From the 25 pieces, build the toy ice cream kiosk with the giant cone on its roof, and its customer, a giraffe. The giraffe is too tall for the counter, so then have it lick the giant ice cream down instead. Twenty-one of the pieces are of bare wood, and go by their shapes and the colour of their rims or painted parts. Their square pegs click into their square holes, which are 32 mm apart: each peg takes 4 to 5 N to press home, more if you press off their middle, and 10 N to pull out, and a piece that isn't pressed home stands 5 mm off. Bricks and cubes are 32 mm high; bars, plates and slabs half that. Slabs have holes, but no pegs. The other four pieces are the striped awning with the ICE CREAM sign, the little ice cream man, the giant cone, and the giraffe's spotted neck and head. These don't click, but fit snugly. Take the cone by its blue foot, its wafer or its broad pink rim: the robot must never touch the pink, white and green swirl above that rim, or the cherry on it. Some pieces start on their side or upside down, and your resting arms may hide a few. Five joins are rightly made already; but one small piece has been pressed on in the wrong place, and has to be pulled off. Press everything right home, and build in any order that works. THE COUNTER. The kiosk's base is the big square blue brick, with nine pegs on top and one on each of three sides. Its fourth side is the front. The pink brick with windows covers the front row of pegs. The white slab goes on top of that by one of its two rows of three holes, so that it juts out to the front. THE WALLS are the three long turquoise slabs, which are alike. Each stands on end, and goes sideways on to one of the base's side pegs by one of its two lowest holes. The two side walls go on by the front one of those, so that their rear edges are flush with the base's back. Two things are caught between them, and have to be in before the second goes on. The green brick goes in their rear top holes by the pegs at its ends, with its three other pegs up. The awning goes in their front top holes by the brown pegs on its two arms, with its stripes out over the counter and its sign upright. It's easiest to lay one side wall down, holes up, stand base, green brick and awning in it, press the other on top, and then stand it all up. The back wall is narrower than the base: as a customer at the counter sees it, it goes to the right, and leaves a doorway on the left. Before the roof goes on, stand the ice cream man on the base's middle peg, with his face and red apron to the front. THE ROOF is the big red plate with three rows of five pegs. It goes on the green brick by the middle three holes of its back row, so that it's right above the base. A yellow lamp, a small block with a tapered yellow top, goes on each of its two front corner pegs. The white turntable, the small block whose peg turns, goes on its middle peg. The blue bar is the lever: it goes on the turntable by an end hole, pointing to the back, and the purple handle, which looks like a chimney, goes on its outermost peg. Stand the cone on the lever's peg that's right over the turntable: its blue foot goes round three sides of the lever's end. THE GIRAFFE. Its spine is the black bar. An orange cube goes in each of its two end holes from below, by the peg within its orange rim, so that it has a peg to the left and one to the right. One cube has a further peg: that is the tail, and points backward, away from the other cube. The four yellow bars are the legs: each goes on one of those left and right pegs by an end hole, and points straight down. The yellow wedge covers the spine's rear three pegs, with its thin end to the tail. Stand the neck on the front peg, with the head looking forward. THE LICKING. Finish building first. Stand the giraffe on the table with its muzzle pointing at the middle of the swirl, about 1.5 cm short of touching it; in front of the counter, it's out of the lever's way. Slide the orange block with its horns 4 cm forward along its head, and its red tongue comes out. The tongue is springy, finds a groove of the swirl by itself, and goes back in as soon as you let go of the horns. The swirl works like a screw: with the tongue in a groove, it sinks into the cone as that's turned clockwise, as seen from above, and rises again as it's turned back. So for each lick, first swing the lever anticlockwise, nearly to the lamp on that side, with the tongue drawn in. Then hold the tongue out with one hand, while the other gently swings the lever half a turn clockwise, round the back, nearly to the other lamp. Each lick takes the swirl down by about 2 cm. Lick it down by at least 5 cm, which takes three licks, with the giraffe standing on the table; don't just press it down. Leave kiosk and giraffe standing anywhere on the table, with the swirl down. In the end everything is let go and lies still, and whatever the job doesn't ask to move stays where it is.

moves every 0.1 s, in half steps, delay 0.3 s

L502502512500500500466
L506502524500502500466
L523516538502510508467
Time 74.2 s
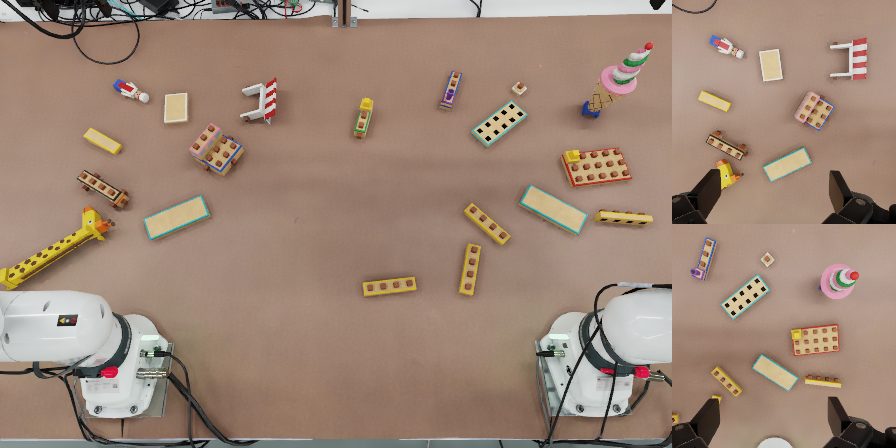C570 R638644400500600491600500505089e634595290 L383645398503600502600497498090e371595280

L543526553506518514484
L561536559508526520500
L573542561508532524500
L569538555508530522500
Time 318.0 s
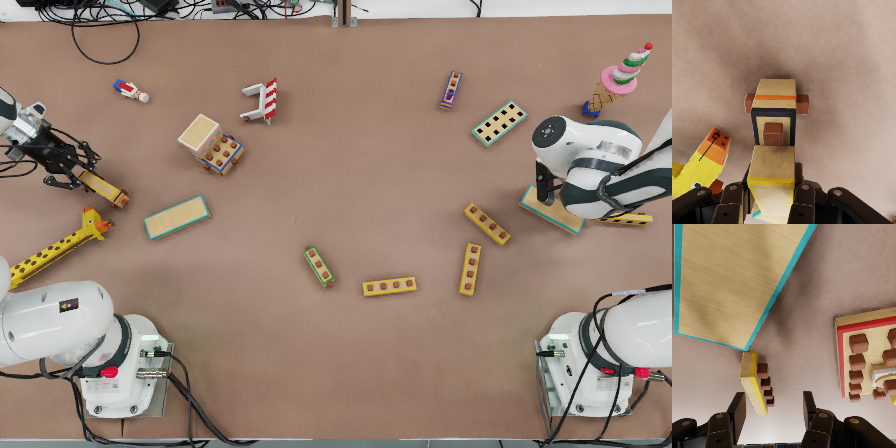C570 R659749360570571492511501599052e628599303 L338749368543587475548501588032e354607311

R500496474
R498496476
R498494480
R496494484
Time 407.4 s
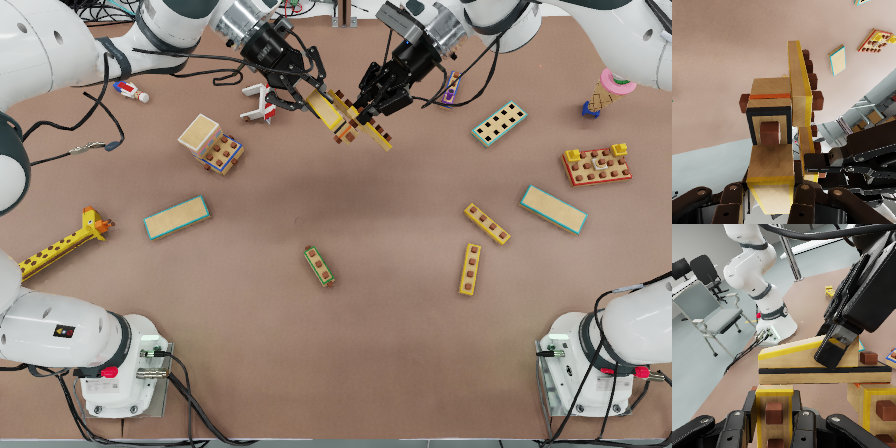C570 R502677370429545446459537584031e619607316 L487677375571551452570451552032e382605309

R484506484 L514486510
R484506484 L516486510
R484506484 L516486510
R484506484 L516486510
R484506484 L516486510
R492506490 L508492506
R498506494500498502490 L500500500500500500490
R502504496
R506502500
R508500502
R512498504
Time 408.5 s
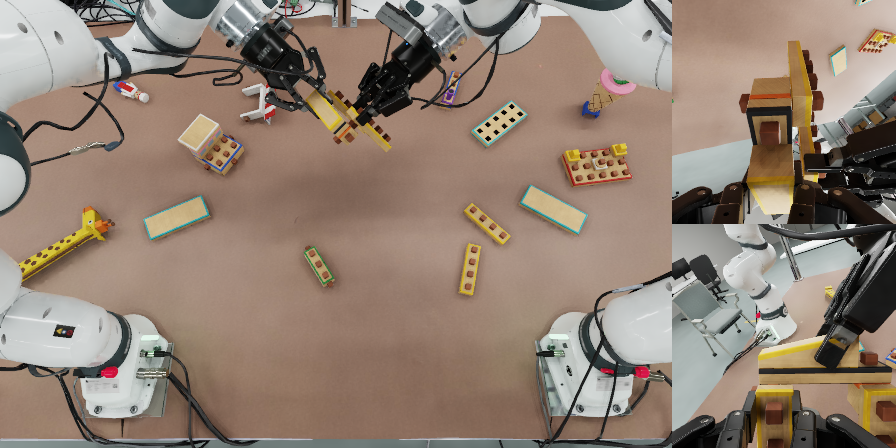C570 R502677370429545446459536584031e619607316 L487678375571551452570451552032e382605309

R512496506
R514496506
R514496506
R514496506
R512496504
R512496504
R510496502
R508496500
R508496500
R508496500
R508498500
R506498498
R506498498
R504498498
R504498498
R504500496
R502500496
R502500496
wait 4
R500498498
R500498498
hold
R498500498
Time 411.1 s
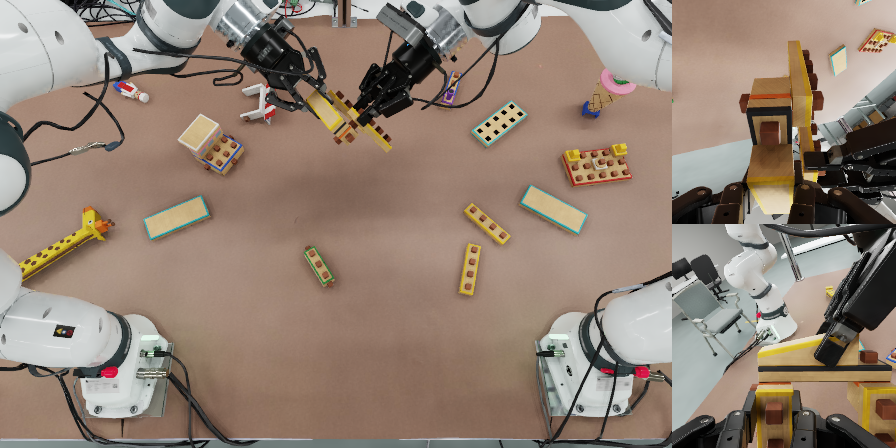C570 R502677369429545445459536583031e619607316 L488678375571551452570451551032e382605309

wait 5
R496500498
R496500496
R496502496
R494502496
R494504494
R490504492 L502498502
R488506490 L502496502
R486508490 L504496504
R484508488 L508494506
R482510486 L510492508
R480512486 L512490510
R480512486 L512490510
R480510486 L512492510
R480510486 L512492512
R480510488 L512492512
R480510488 L512492512
R482510488 L512492512
R482510488 L512492512
R482510488 L512492512
R488506492 L506496506
R496504496498502500490 L500500500
R500502500
R504500502
R506498504
R510496506
R512494508
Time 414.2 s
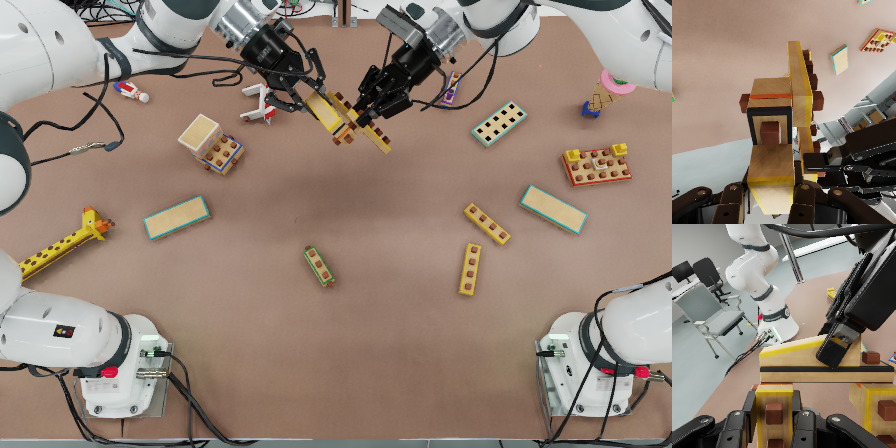C570 R502678369429543445458537583031e619607316 L487678374571551451571451552032e382605309

R512494508
R512494508
R510494508
R508496508
R508496508
R506496506
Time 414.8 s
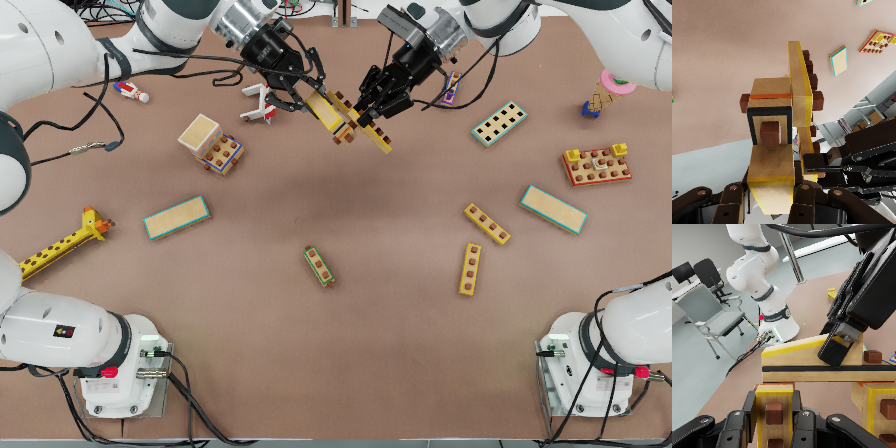C570 R502677369429543445458537583031e619607316 L487678374571551452570451551032e382605309

R506496506
R506498506
R504498506
R504498504
R504498504
R502498504
R502500504
R502500502
R500500502
hold
hold
hold
R500502500
R498502500
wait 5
R496500502
R496500502
R496502500
hold
hold
hold
R496502500
R496502498
R494502496
R494504494
R492504494 L502498504
R492506492 L504496506
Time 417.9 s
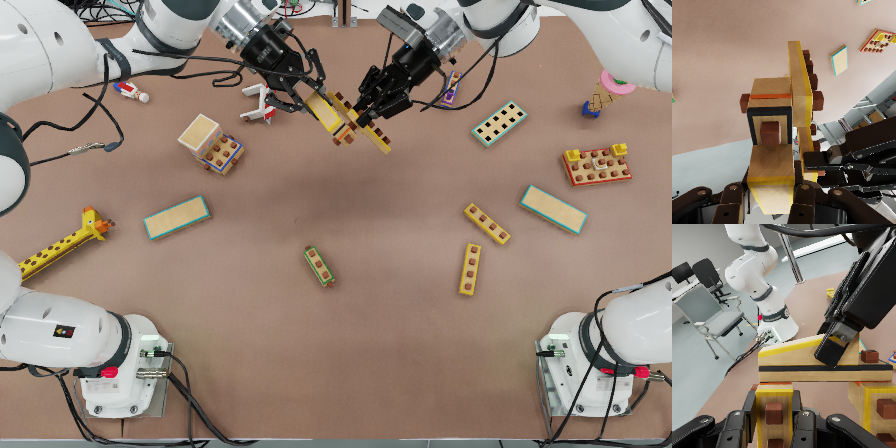C570 R502678369428543445459537583031e619607316 L487678374571551451570451551032e382605309

R490506490 L506494508
R488508488 L508492508
R486510486 L510492510
R482510484 L512490512
R484510484 L514490512
R484508484 L514488512
R484508484 L514488512
R486508484 L514488512
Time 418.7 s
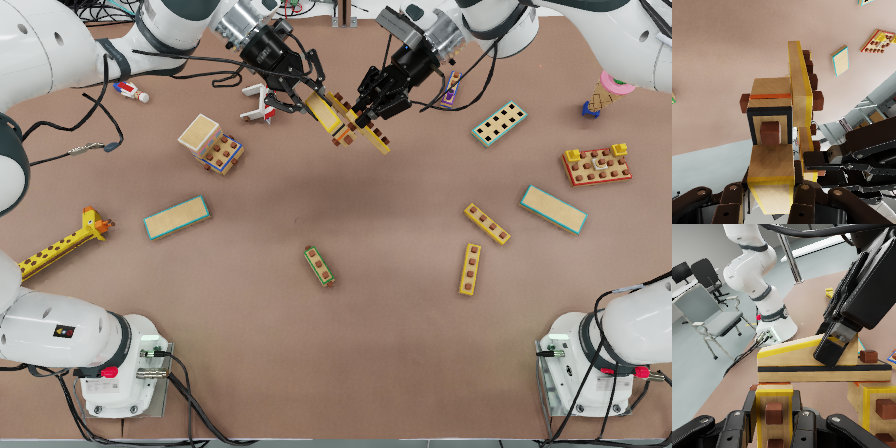C570 R501678369428544446459537584031e619607316 L487678374571552451571451551032e382605309

R486508484 L514488512
R486506486 L514488512
R486506486 L516488512
R486506486 L516488512
R488502490 L510492508
R492498496500500502490 L504496504
R494494500500500504490 L500500500
R494494500
R498494502
R502494502
R506492504
R508492508
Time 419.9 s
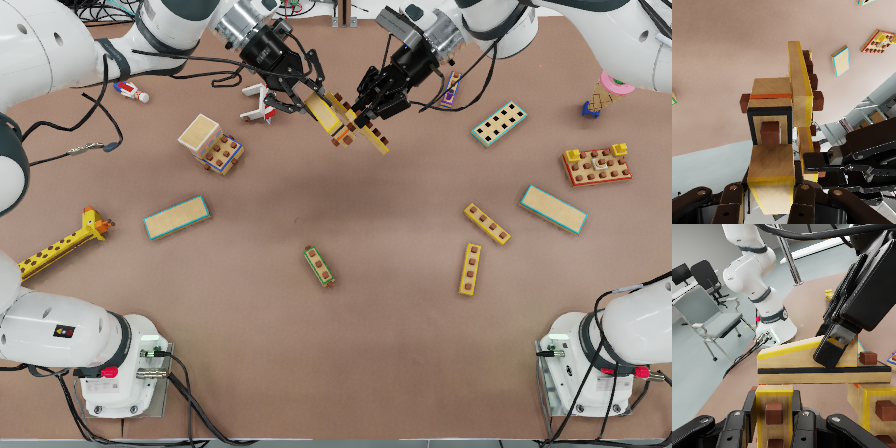C570 R501678369428543446459537584031e619607316 L487678374571552452571451551032e382605309

R512492506
R516494506502498498490
R514494504
R514492504
R514492504
R514492504
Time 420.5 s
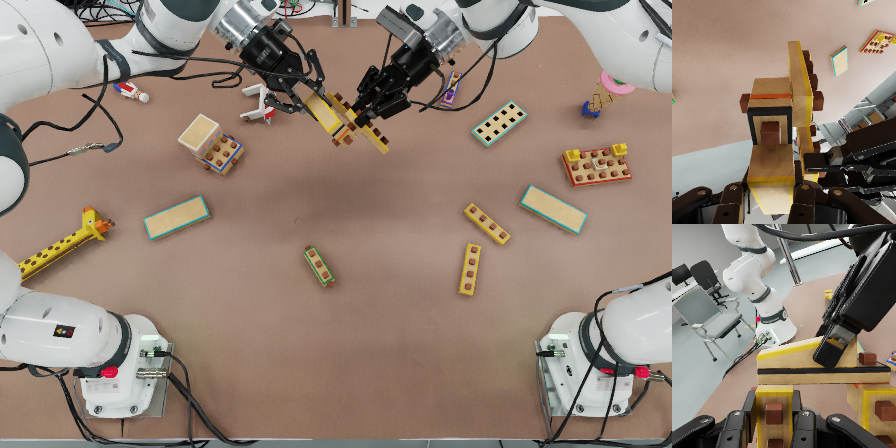C570 R501678369428543446460537584031e619607316 L487679374571551452570451552032e382605309

R514492504
R514492504
R514494502
R514496500
R512500500
R510502498
R510502498
R510502498
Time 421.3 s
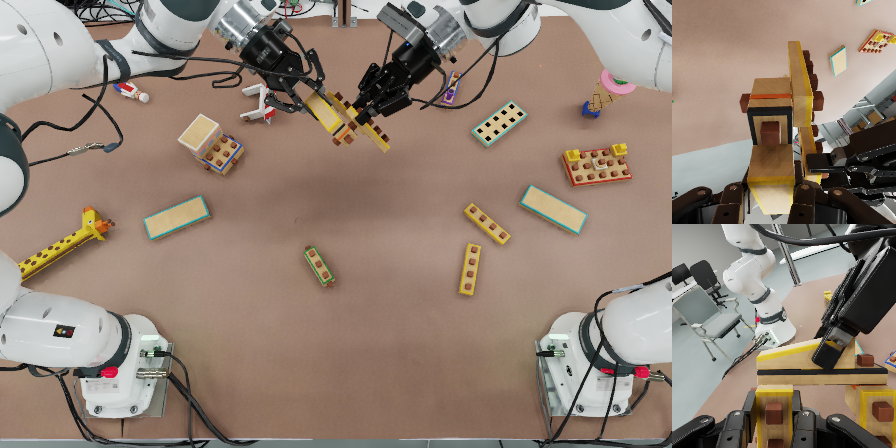C570 R501677370427543446460536584031e619607316 L487678374571551452570451552032e382605309

R510502498
R510502498
R510502498
R508502500
R506500500
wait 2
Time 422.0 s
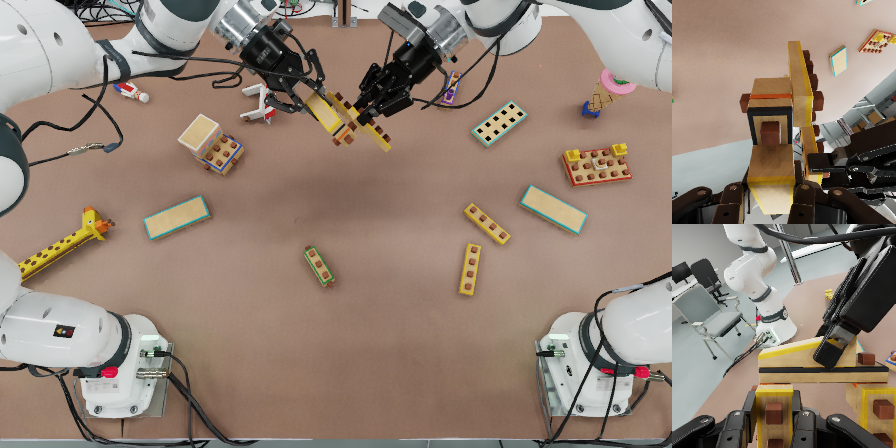C570 R502677370428544446459536584031e619607316 L487678374571551452570451552032e382605309

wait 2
R504504498
R506506498498498496490 L500500500
R506506498
R502504498
hold
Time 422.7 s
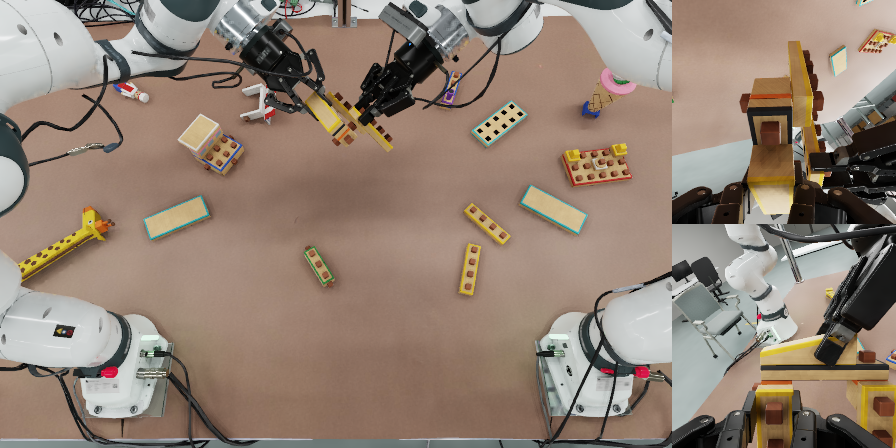C570 R503677370429544445459536583031e619607316 L487678374571551452570451552032e382605309

R496502500
R496502500
R496502498
R494504498
R494504498
R492504498
R492504496
R492504496
R492506496
R492506496
R490506496
R490506496
R490506494
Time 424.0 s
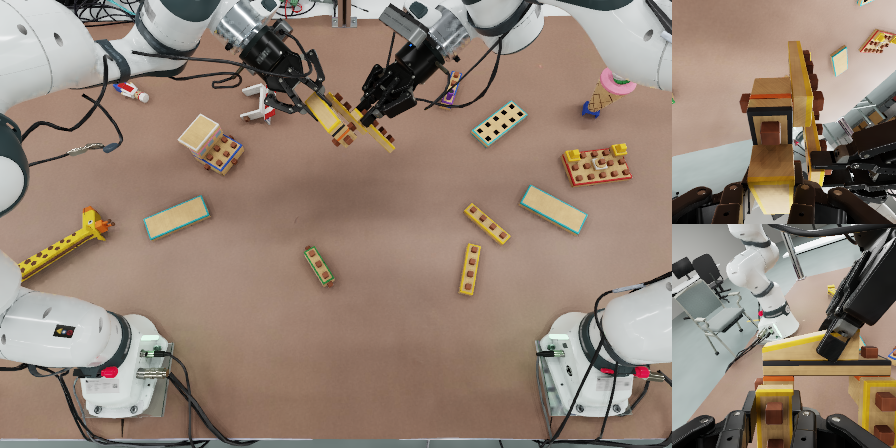C570 R504678369430545445458537583031e619607316 L487678374571551452570451551032e382605309

R490506494
R490506494
R488506494
R488506494
R488506494
R490508496
R490508498
R492508498
R492508500
R492508500
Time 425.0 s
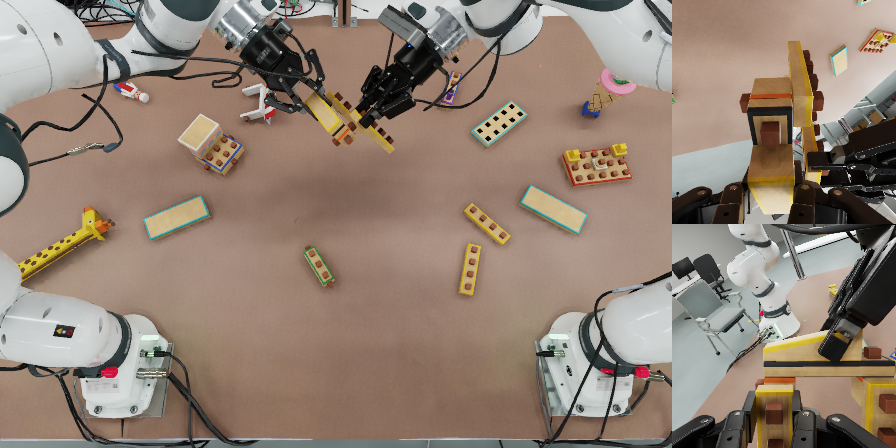C570 R503678368430545444458537583031e619607316 L487678374571551452570451551032e382605309

R492508500
R490508500
R490508498
R488508498
R486510500 L502500502
R486510500 L504500502
R484510500 L506498504
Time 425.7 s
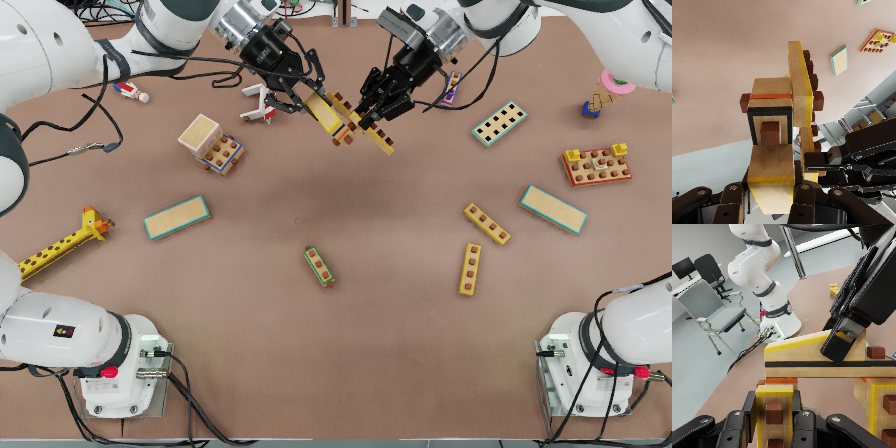C570 R503678368430545444458538582031e619607316 L487678374571551452570451551032e382605309

R484512498 L508496506
R482512496 L512494508
R480512496 L514492510
R482512496 L516490512
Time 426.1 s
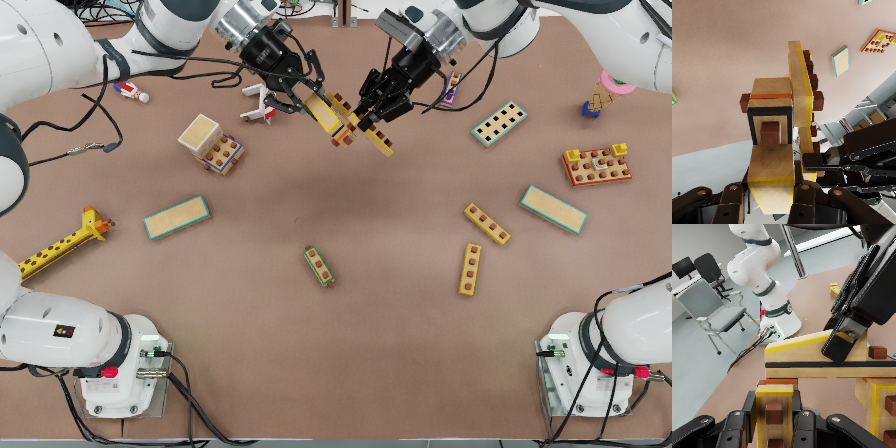C570 R502679367430545444458538583031e619607316 L487679374571552452571451551032e382605309

R482512496 L516490512
R484510496 L518490512
R484510496 L518490512
R484510496 L518490512
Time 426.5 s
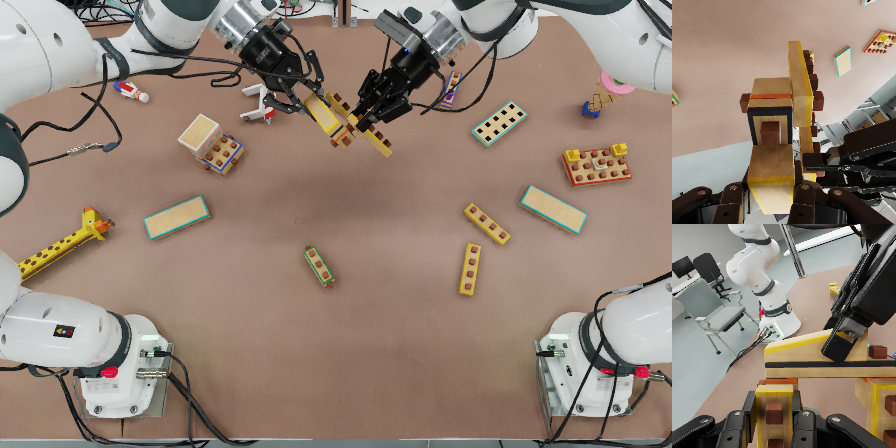C570 R502679367430545444458537583031e619607316 L486679374570553451572452550032e382605309

R484510496 L518490512
R484510496 L518490510
R484510496 L518490510
R484510494 L518490510
R484510494 L518490510
R484510494 L518490510
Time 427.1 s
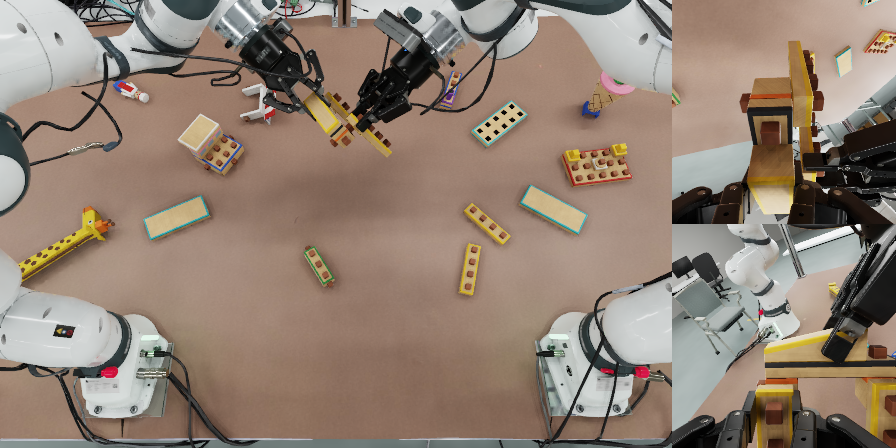C570 R502679367430545445458537583031e619607316 L486679374570553451572452550032e382605309

R488508502500502504490 L508494504500498498490
R490506508500506506490 L500500500500500500490
R494504510500504506490
R498500512500504506490
R500496512500504506490
R504496514500504506490
R504494514500504508490
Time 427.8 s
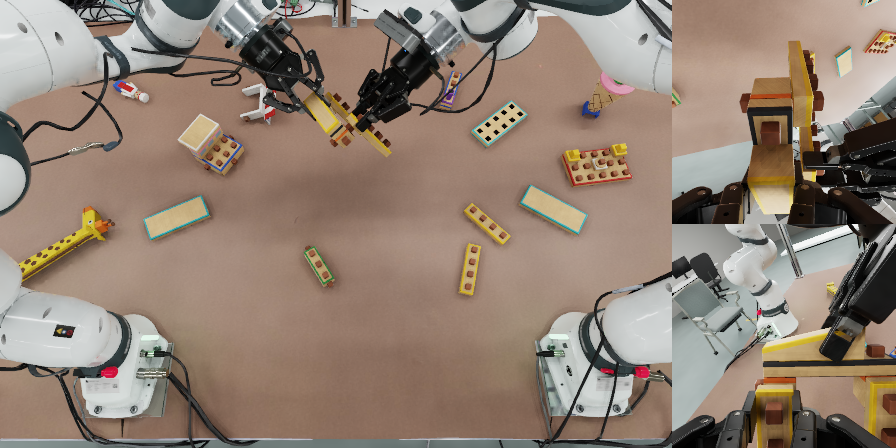C570 R502679368430546445459537583031e619607316 L486679374569553451572452550032e382605309

R506494514500504508490
R504494514500502506490
R504494512500502506490 L500504496
R502494510500502506490 L500504496
R502494510500502506490 L500504496
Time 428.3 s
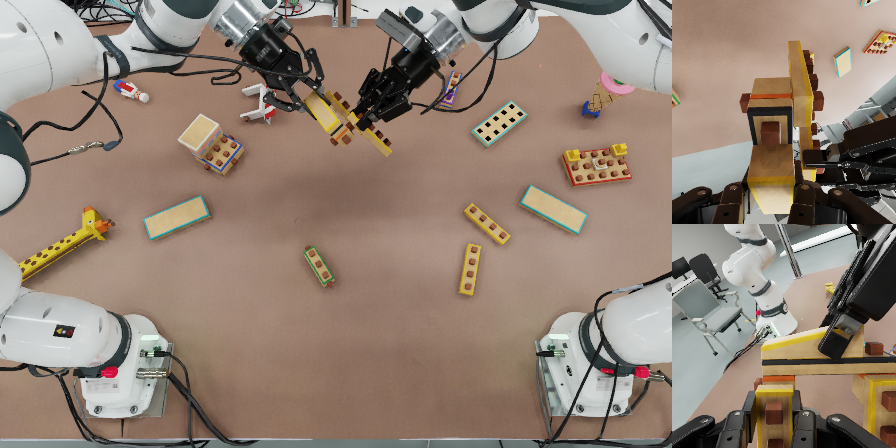C570 R502679368430546446460537584031e619607316 L486679374569552451572452550032e382605309

R502494510500502506490 L500504496
R500494510500502506490 L500504498
R500496510500502506490
R500496508500502506490
R498496508500502506490
R498496508500502506490
R498498508500502506490
R496498506500502506490
R496498506500502506490
R496498506500502506490
R496498506500502506490
R494498506500502506490
R496500504500502506490
R498502504
hold
R500500502
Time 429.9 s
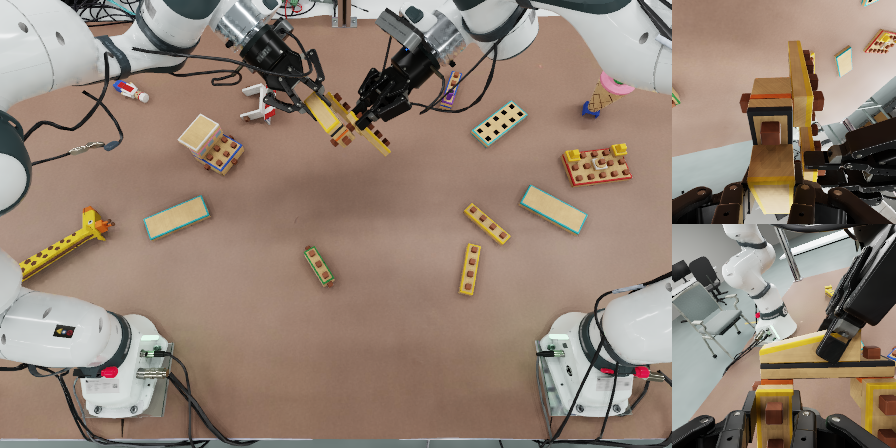C570 R501679369428544446460537584031e619607316 L486679374569552451572452550032e382605310

R498500502
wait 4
R498500500
hold
hold
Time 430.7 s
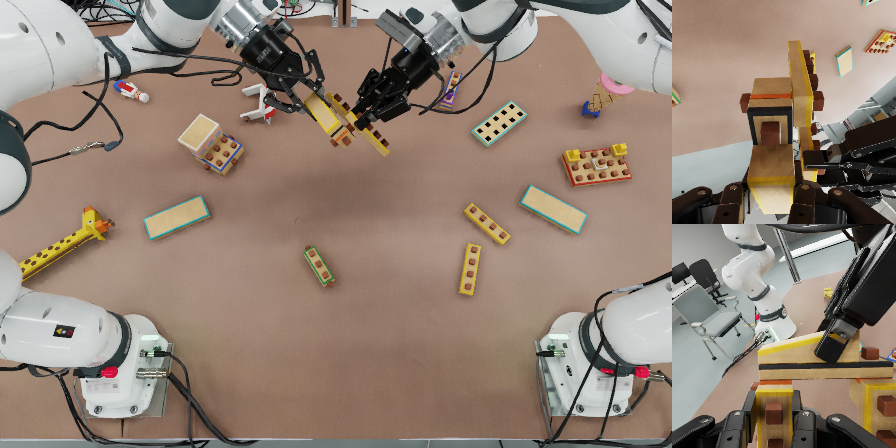C570 R501679369428543446460537584031e619607316 L486679374569552451572452550032e382605310

R498502500
hold
R498502498
R496502498
R496502496
R494502496
R492504494
R490504492 L502496502
R486506492 L504494502
R484506490 L508492504
R482508488 L510492506
R480508486 L512490508
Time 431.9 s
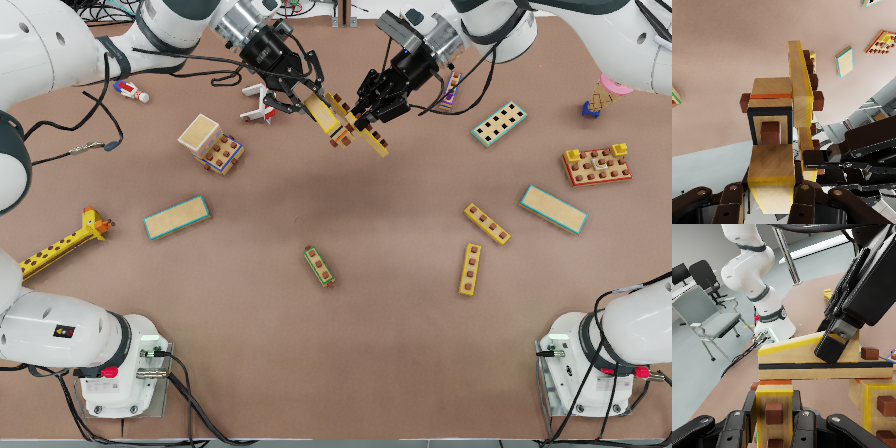C570 R501680369427543447460536584031e619607316 L486679374569553451572452551032e382605310

R482508486 L512490508
R482508486 L514490506
R482508486 L514490506
R482508486 L514488506
R482508486 L514488506
R482508486 L514488506
R482508486 L514488506
R482508486 L514488506
R490506492 L506494504
R496502498 L500500500
R500500500
R504498502
R506496504
R510496506
R512494508
R512494508
R510494506
R508494502
R506494500
R506494500
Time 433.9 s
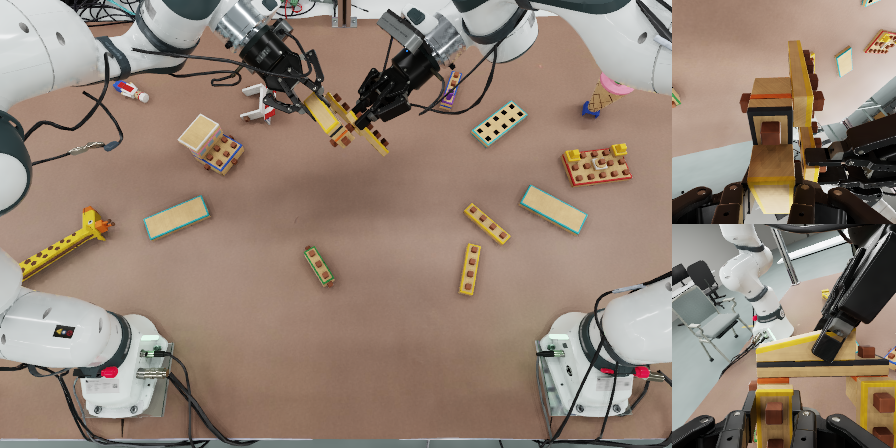C570 R501680370427543447461536584031e619607316 L486679374569552451572452550032e382605310

R504494498
R504494498
R502496498
R502496498
R502496498
R502498498
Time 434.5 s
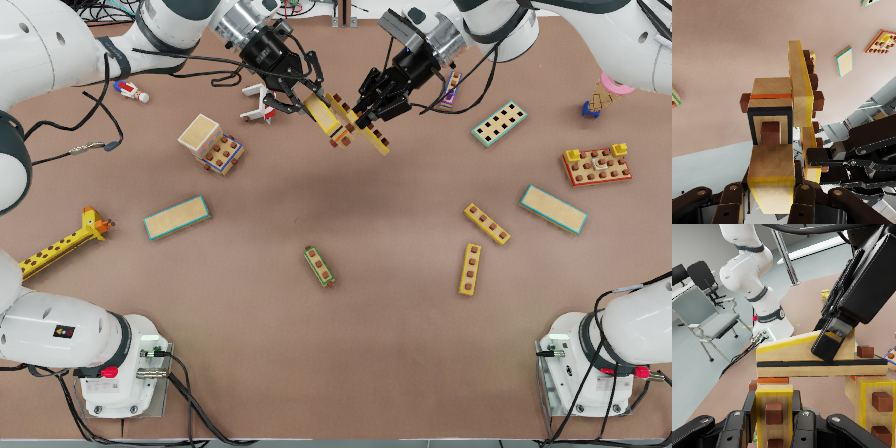C570 R501680369427543447460536584031e619607316 L486679374570552451572452550032e382605310

R500498496
hold
R498500498
hold
R498500496
R498500496
R496500496
R496500496
R496502496
R496502496
R496502496
R494502494
R494502494
R494502494
R494502496
R496502496
R496502498
R496502498
R496504498
R496504498
R496504498
R496504498
R494504498
R492506496
R492506496 L502500502
R490506496
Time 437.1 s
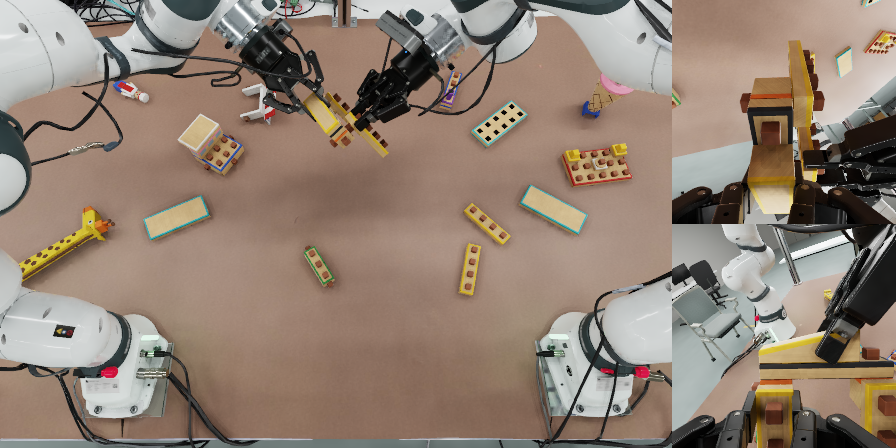C570 R501680368427543446460536584031e619607316 L486679374570552451572452550032e382605309

R490506498 L504498504
R488506498 L506496506
R488506498 L508496508
R486508496 L510494510
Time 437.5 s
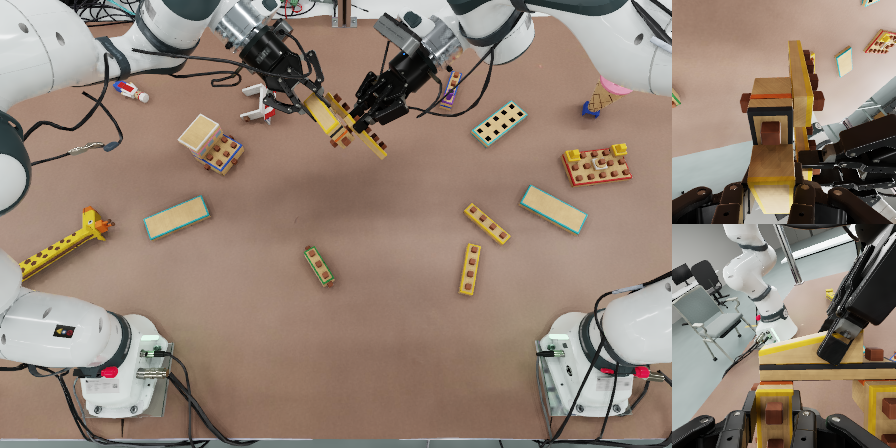C570 R500681368428543446459537583031e618607316 L486679374570552451572452550032e382605309

R486508496 L510494510
R486508496 L510494510
R486508496 L510494510
R488508496 L510494510
R488506496 L510494510
R490506498 L510494510
R494504498 L510494508
R494504498 L512494508
R498500500 L506498504
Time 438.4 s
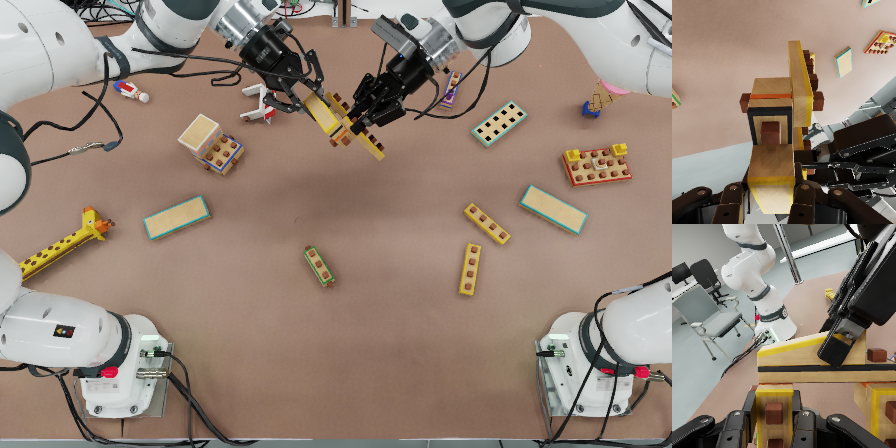C570 R499681367428543446459536584031e618607317 L486679374569553451572452550032e382605309

R500498502500500502490 L502500502
hold
R502494504 L498502498
R504492506 L494504496
R506490506 L492506494
R508490506 L490506492
R506490506 L490506492
R506490506 L490506492
R508490506 L490506492
R508490506 L490506492
R506490506 L490506492
R508490506 L490506492
R508490508 L490506494
R508490508 L492506496
R510488510 L492504496
R510488512 L494504498
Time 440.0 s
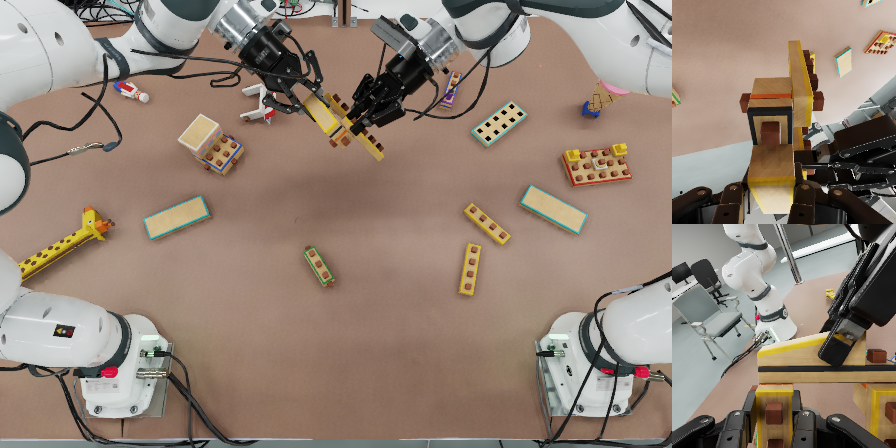C570 R499681367428543446459536584031e618607317 L486680374570552451571452551032e382605309

R510488512 L494504500
R512488512 L494504500
R512488512 L494504500
R512488512 L494504500
R512488512 L494504500
R512488512 L494504500
R512488512 L494504500
R512488512 L496504498
